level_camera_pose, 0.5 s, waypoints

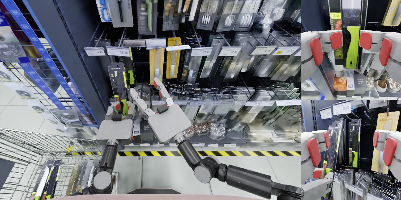R -38 469 470, -50 -19 85, 86 -1 51, 106. L -163 627 495, 0 25 97, 100 0 0, 22. Base. Camera 1461, -2 77 64, 100 2 0
R491617368450481585586499551106 L459657374500525597600500500022 B500500500

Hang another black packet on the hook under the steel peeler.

L463656384501521598600500498021 B500500499
